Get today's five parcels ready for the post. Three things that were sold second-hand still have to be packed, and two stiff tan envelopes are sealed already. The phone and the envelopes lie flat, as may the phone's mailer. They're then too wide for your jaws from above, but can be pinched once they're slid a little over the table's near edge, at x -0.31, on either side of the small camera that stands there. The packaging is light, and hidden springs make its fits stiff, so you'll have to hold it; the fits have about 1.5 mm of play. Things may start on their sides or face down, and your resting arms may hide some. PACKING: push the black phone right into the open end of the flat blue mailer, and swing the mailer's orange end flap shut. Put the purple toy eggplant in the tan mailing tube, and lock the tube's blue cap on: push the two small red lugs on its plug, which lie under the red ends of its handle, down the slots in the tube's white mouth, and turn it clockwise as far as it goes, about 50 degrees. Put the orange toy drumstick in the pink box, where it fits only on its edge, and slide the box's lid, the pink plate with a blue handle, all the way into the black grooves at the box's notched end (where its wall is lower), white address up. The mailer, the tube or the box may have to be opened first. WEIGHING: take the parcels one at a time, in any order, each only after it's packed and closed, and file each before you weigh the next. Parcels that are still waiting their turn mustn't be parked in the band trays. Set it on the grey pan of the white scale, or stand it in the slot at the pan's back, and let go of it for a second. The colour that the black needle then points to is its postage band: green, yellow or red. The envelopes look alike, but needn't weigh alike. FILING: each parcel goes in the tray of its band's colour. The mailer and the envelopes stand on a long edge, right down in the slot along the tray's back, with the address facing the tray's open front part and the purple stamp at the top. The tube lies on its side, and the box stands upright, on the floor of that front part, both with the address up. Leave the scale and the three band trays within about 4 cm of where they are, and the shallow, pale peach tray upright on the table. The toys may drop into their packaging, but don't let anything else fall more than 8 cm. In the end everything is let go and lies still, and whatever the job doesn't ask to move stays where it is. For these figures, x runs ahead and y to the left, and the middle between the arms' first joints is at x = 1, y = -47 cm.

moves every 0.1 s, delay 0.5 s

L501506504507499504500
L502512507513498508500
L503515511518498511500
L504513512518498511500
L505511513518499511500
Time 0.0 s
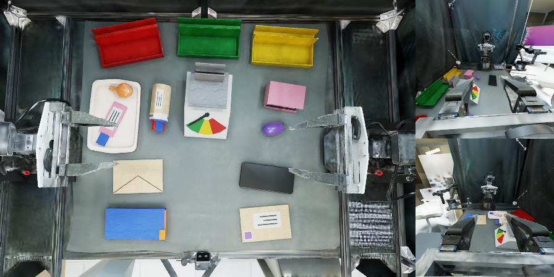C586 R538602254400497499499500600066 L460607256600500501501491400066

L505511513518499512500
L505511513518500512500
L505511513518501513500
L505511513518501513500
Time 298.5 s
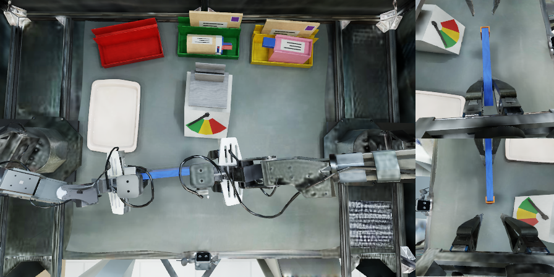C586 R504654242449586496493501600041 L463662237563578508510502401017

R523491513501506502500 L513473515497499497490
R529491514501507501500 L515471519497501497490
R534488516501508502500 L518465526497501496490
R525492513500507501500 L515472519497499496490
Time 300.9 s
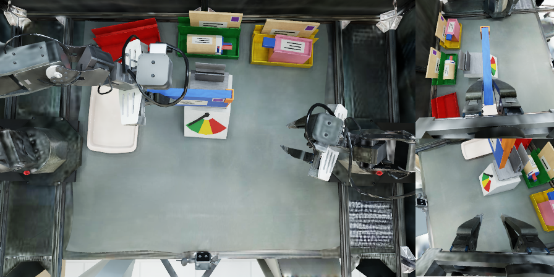C586 R548635262440578518530501595041 L484625285562578498498500400017

L515484517500501496490
L513488511500501496490
L511493507500501496490
L509494506500500496490
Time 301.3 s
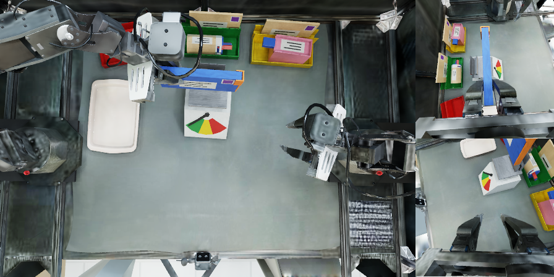C586 R548635262441579518530501595041 L489622294562578496495499400017

L509493505500500496490
L509493506500500496490
L509493506500500495490
L509493506501500495490
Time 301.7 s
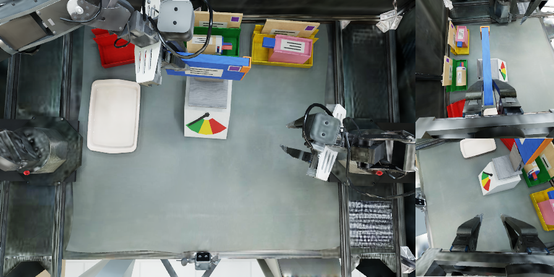C586 R548635262441579518530501595041 L492621300562579495494498400017

L509491504501499495490
L507489503500499496490
L506489501500500496490
L506488500500500496490
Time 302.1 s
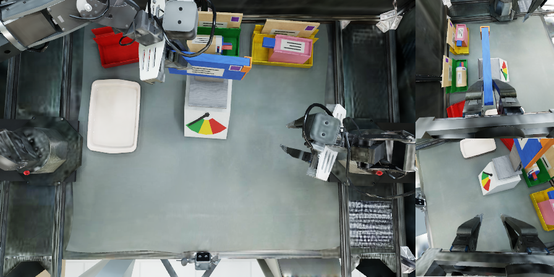C586 R548635262441579518530501595041 L493624302561579494493498400017

L506487501500499496490
L506487500501499496490
L504490500500500497490
L503492499
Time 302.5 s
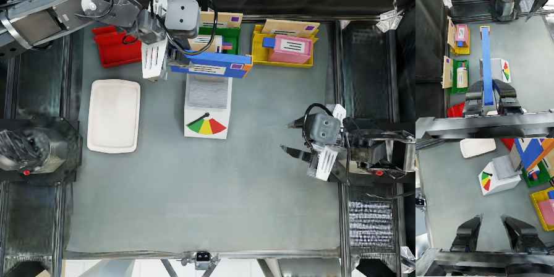C586 R548635262441579518530501595041 L494625303562578494492498400017

L502494499
L500496499
L500497499
L500498499
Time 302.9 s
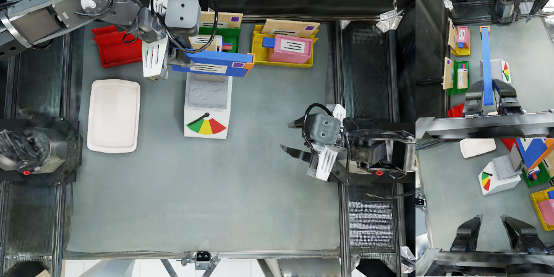C586 R548635262441579518530501595041 L494624303563577494493498400017

L500497499
hold
L500497500
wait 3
L499502501501500499490
L499505504
L499506504
L497510506500498500490
L497513506
L497513506
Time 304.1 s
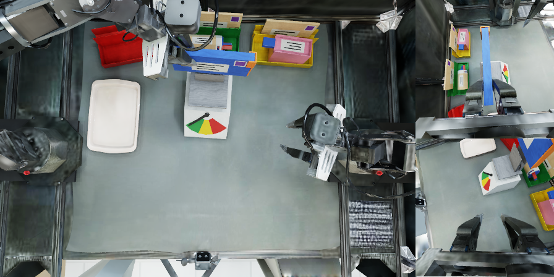C586 R548635262441579518530501595041 L495622303564576494492498400017

L497512504
L497510502
L497510501
L498510501
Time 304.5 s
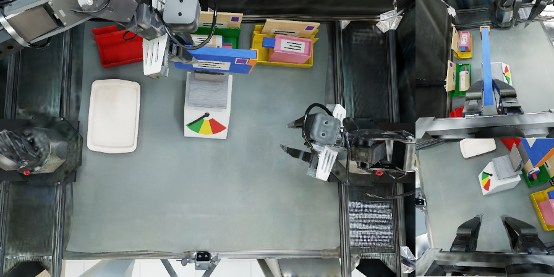C586 R548635262441579518530501595041 L496622304566575495493500400017

L498510501
L498508502
L499507501
L500506500
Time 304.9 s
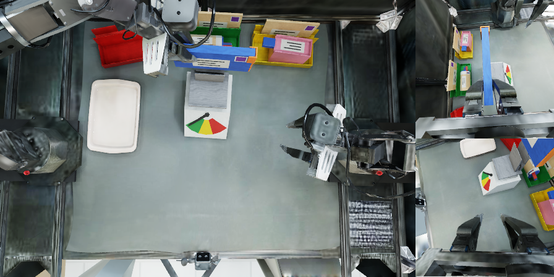C586 R548635262441579518530501595041 L495622305567575496493500400017

L500504500
L500503500
hold
hold
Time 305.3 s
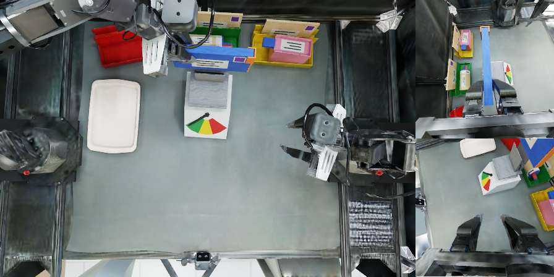C586 R548635262441579518530501595041 L495623306566575496494500400017

hold
hold
hold
hold
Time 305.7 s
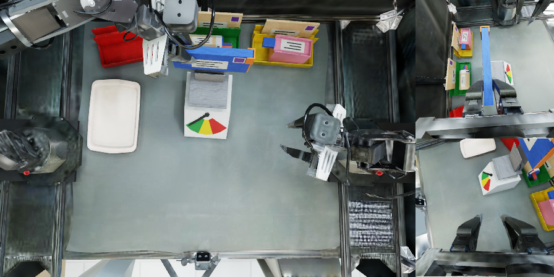C586 R548635262441579518530501595041 L495624306566575495494500400017

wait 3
L500503500
L499506500
L499509500
L499510500
L499511500
L499513499499500500490
L499508500
L500507500
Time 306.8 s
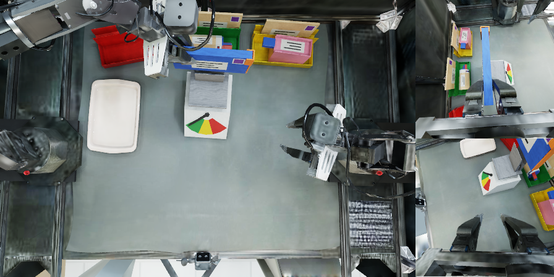C586 R548635262441579518530501595041 L495626306565576496493500400017

L501507500
L500509500
L500508500
L501506500
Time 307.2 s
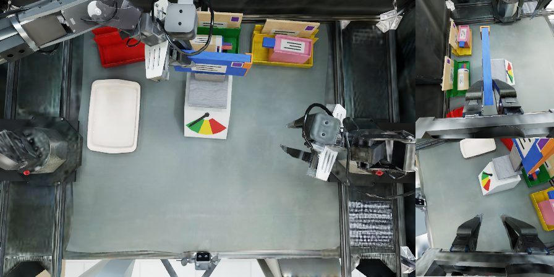C586 R548635262441579518530501595041 L494630305565575495493500400017

L501508500
L501507500
L501505500500500500530
L500502500500500500530
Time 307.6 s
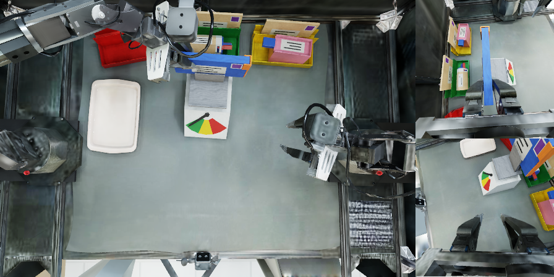C586 R548635262441579518530501595041 L495632306565575495493499400017

L499502500500500501524
L499502499499500501506
L499503499
L499503500
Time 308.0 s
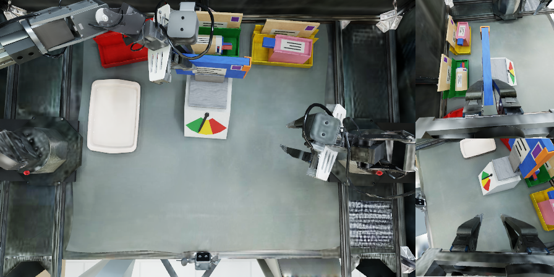C586 R548635262441579518530501595041 L495634306566575495493499400020

hold
hold
hold
hold
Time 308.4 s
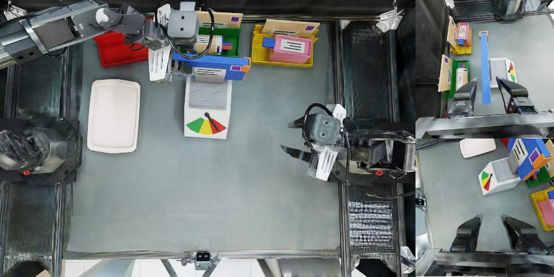C586 R548635262441579518530501595041 L495634306566575495493500400046

hold
hold
hold
hold
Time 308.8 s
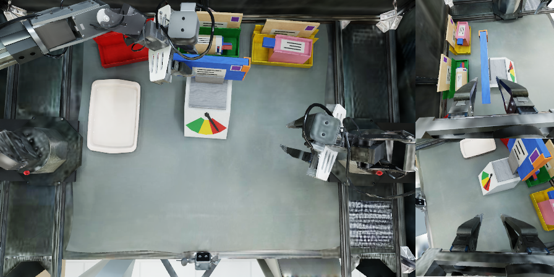C586 R548635262441579518530501595041 L495635306565575495493499400046

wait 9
L501499502498500502500
L503498503497500504500
L503499504498500503460
L502498502499501501460
L501498500500501500468
L501499502501500500484
L500498503501500499484
L501498502501500499484
L500482502
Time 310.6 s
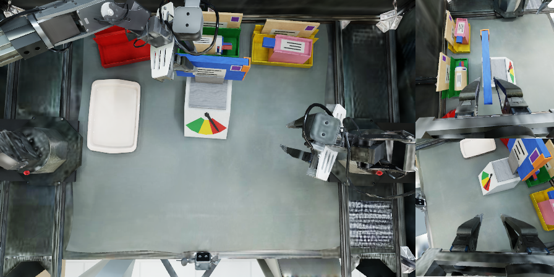C586 R548635262441579518530501595041 L495635306563578492494495400025

L500465502
L499452502
L498444502
L485455509502498497490
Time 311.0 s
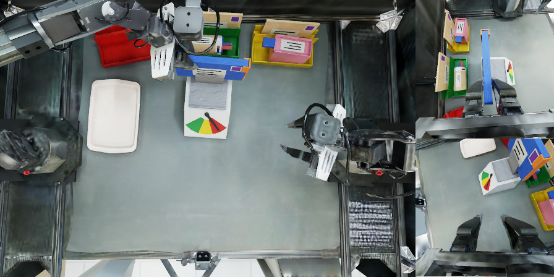C586 R548635262441579518530501595041 L495635306562578492493495400017

L473469516502496497490
L464481521502494498490
L473488513501496498490
L474493510501497498490
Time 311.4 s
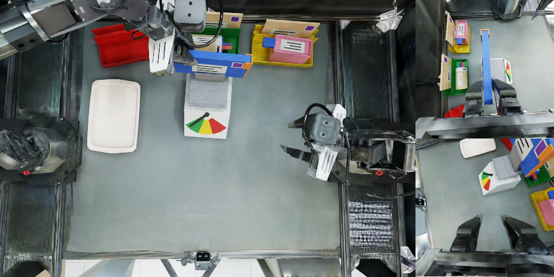C586 R548635262441579518530501595041 L496628306560579491493494400017

L472498510501497498490
L466499515501496498490
L475497511500496498490
L475500512500496498490
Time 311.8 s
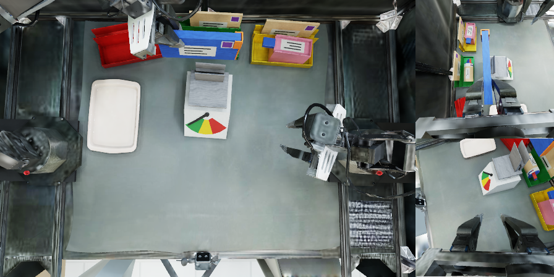C586 R548635262441579518530501595041 L487620314562579496499496400017

L473503512501497498490
L468504515501496498490
L475502512500496498490
L476502511500496498490
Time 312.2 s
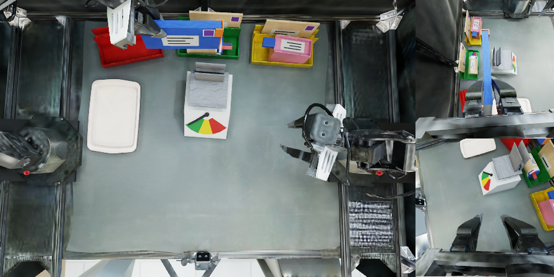C586 R548635262441579518530501595041 L477621320562579499503497400017

L475505511501497498490
L470508514501496498490
L476505511500497498490
L477506510500497498490
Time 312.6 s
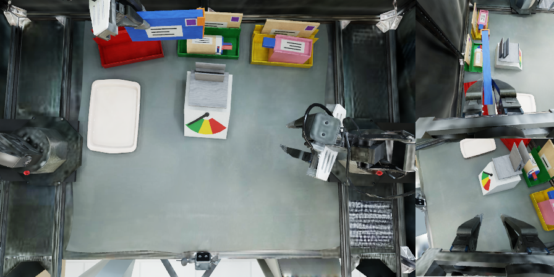C586 R548635262441579518530501595041 L467624326562579502508497400017

L475508510500497498490
L470512513500496499490
L477509510499497499490
L478510510499497498490
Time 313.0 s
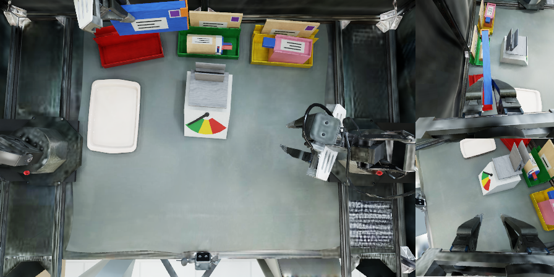C586 R548635262441579518530501595041 L458627332562578506512498401017

L478514509
L476518510498498499490
L479516508498497499490
L489510502
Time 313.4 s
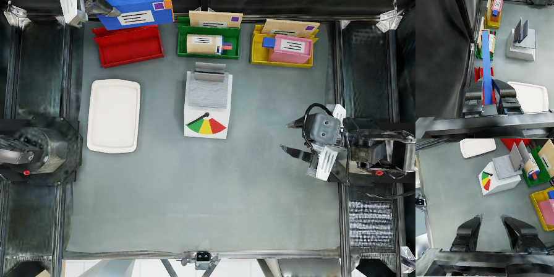C586 R548635262441579518530501595041 L448631337562578509516499401017

L494511499
L496512499
L495513500
L495512500
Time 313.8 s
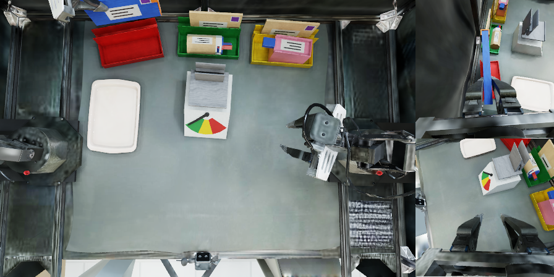C586 R548635262441579518530501595041 L439635343562578512518500402017

L496510499
L497509498
L498509498
L498509498
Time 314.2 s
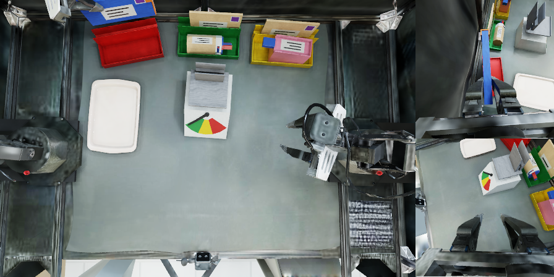C586 R548635262441579518530501595041 L435638344562578512519500402017

L499508497
L501506497
L502504495
L503502495
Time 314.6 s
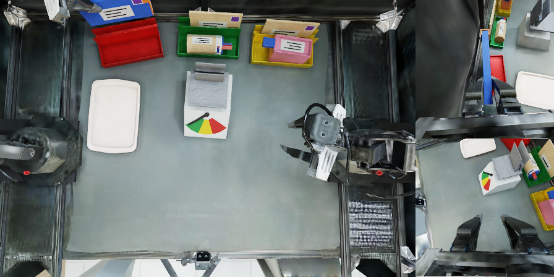C586 R548635262441579518530501595041 L433641346562578512519500402017

L502503495
L503501496
L502502496
L501501497
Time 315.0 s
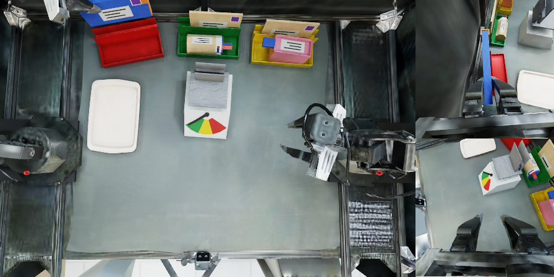C586 R548635262441579518530501595041 L432642346562578512520500402017

L501500498
L502499499
hold
hold
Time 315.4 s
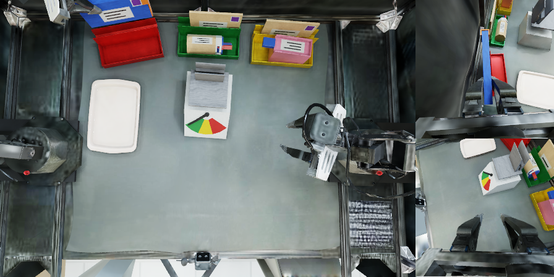C586 R548635262441579518530501595041 L432643346562577512520499402017

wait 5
L499503498501499501490
L498506497
L498504497
L499502497
L499502496503500500490
L498501497503499500490
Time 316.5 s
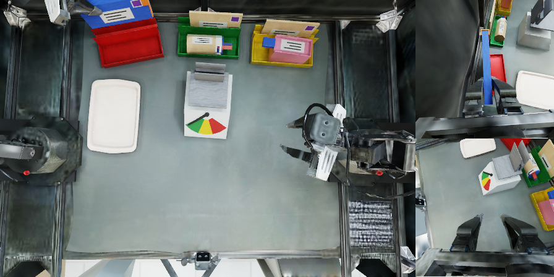C586 R548635262441579518530501595041 L432643345562577511520498402017

L499499498
L500496500
L501495501
L501495501
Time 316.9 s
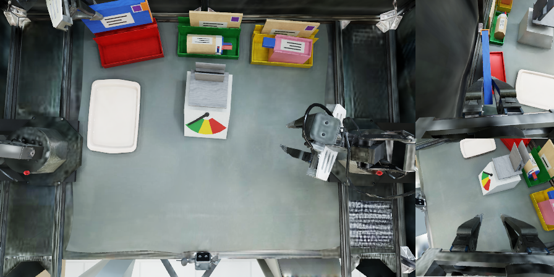C586 R548635262441579518530501595041 L432647344562578511521497402017

L501495501
L501496500
L501496501
L500498500
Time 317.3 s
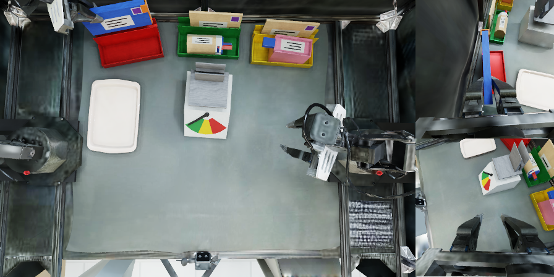C586 R548635262441579518530501595041 L431648343561578512522498402017

hold
hold
hold
L500503499500500501490
L501505497
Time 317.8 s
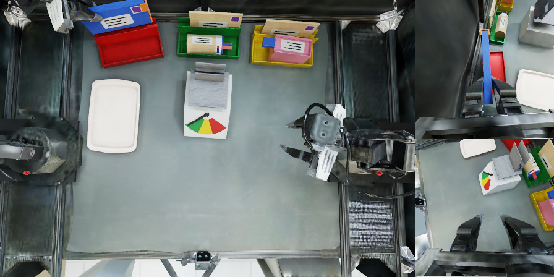C586 R548635262441579518530501595041 L431647343562578513522500402017

L500509497
L500512498
L500514500
L500518500
L501520500
L501521501
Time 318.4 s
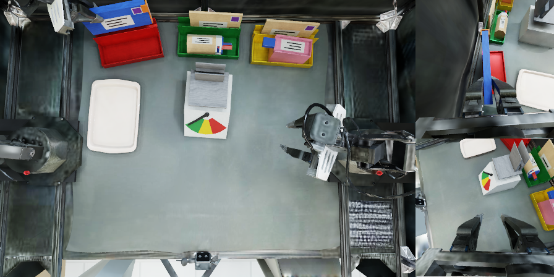C586 R548635262441579518530501595041 L431648343561578514522500402017

L500517501
L500511500
L500508500498500501523
L500508500498500501523
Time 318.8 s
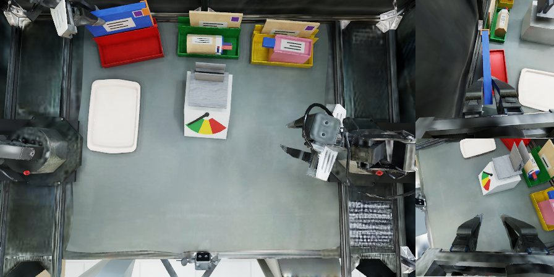C586 R548635262441579518530501595041 L432651343561578515521502402017

L500508499498500501518
L499507499
L499506499
L499504499
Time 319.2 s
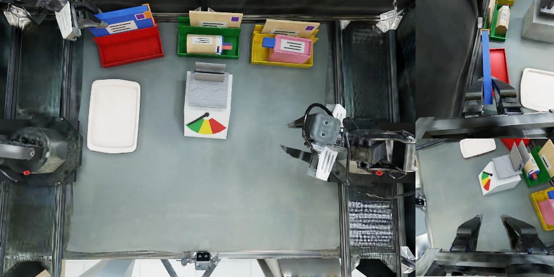C586 R548635262441579518530501595041 L432653343561578515521502402019

L500502500
L495483499
L491463498
L487447493
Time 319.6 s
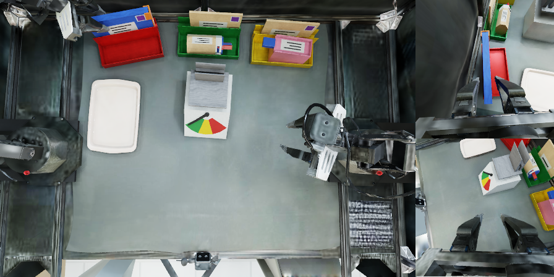C586 R548635262441579518530501595041 L432654343561578514521501402039

L483440489
L480439482
L480439477
L486459485
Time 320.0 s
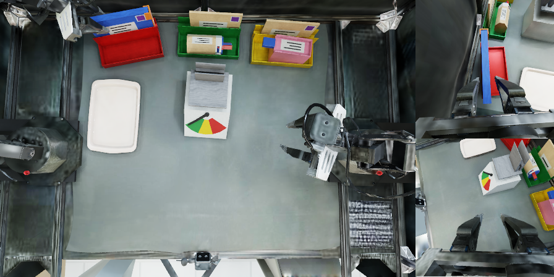C586 R548635262441579518530501595041 L432653342560579512521499402039

L492479495
L495493501
L497494503
L497494504
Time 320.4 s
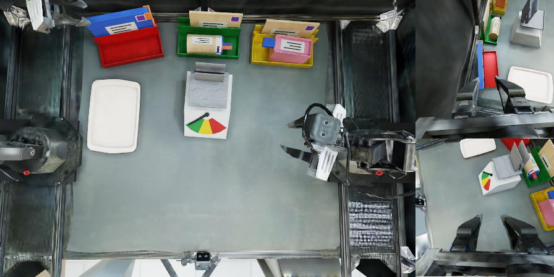C586 R548635262441579518530501595041 L427635336561579512520499402039

L497494504
L497496503
L499497502
hold
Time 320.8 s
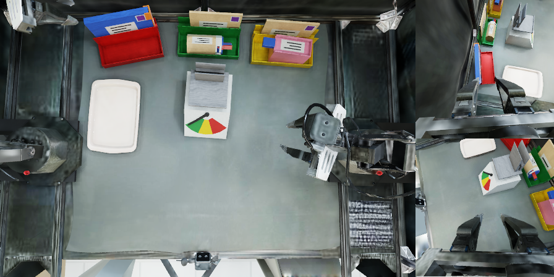C586 R548635262441579518530501595041 L425628333560579511520499402039

hold
hold
hold
hold
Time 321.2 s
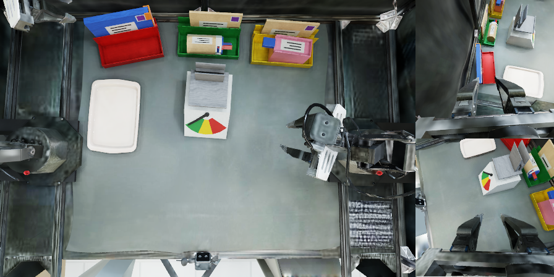C586 R548635262441579518530501595041 L424627333560579513521500402039

hold
hold
hold
hold
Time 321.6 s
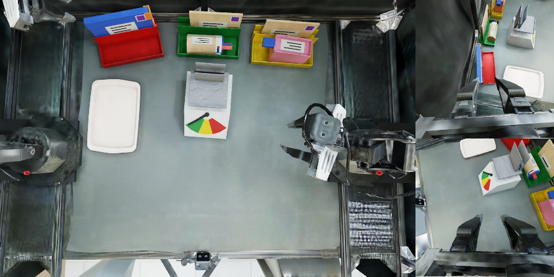C586 R548635262441579518530501595041 L424627333560578513521501402039

hold
hold
hold
hold
